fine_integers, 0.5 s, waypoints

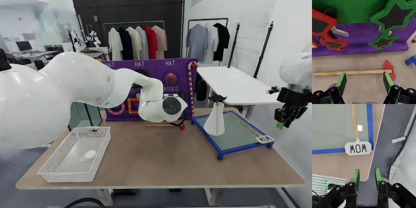R 420 -561 159, 0 1 -100, 23 -97 0, 32. L 613 -78 74, 73 -5 -68, -6 -100 0, 76. Camera -74 -17 558, 88 2 -48, 1 -100 -4
42002,-56139,15903,-31146,-3685,-50,3181,61319,-7816,7387,28513,-844,12471,7580

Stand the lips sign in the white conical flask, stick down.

41991,-56148,15898,-31148,-3681,-54,3215,62414,-6915,6471,28792,-764,11946,7612
